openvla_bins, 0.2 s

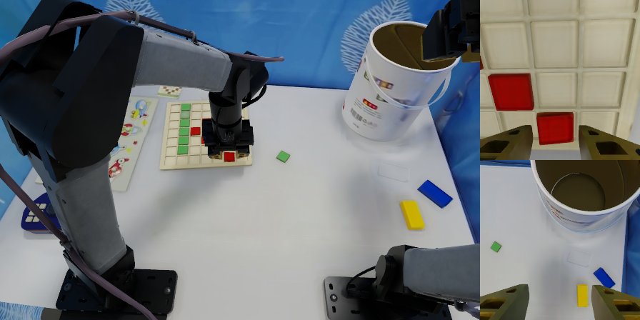R 293 -148 398, 2 13 99, 100 3 -2, 44. L -25 -14 649, 0 51 86, 100 -4 3, 30. Camera 554, -1 -55 -83

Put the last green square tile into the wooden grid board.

128 128 128 128 128 128 122 131 127 127 129 130 127 71
